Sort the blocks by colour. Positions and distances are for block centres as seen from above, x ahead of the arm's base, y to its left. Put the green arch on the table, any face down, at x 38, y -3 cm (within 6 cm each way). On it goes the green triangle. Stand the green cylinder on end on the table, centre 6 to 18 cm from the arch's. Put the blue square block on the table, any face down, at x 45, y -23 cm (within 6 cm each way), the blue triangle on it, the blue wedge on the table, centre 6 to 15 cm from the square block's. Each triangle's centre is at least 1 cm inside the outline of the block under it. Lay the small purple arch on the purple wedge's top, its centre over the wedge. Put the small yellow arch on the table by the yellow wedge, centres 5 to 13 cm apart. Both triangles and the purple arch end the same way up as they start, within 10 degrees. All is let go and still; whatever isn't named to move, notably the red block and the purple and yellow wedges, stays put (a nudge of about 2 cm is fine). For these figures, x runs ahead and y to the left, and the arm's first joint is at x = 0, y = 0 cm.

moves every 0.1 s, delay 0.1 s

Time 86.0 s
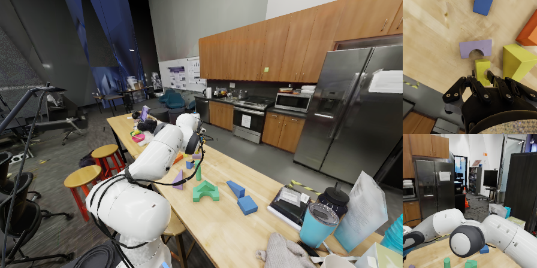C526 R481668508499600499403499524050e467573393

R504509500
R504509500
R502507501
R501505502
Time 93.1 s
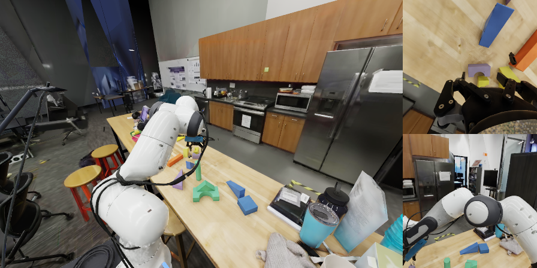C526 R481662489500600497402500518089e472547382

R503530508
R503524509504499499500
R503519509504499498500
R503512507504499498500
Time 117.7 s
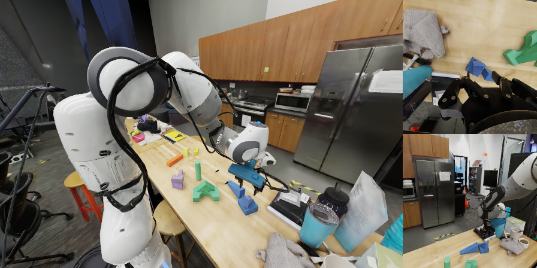C526 R548637368500600500426500568066e461505326

R498499501
hold
R499501501
hold
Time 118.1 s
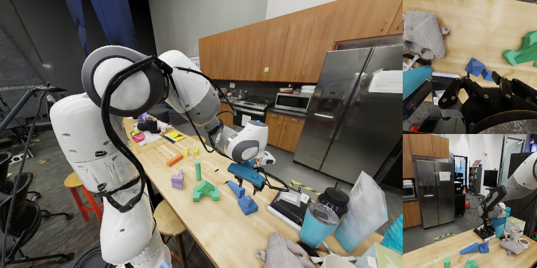C526 R547637368500600500426500568066e460505325

hold
hold
hold
hold
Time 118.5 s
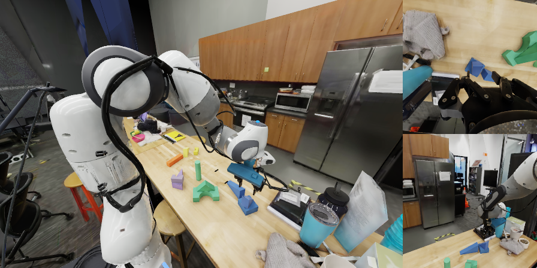C526 R547637368500600500426500568066e460505325

hold
hold
hold
hold
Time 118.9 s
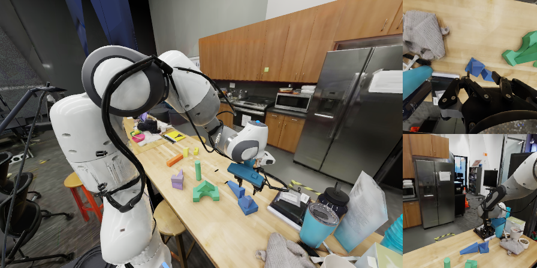C526 R547637368500600500426500568066e460505325

hold
hold
hold
hold
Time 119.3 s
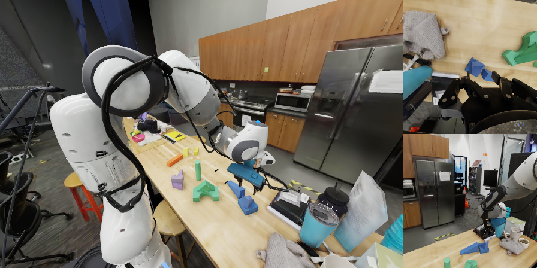C526 R547637368500600500427500568066e460505325

done
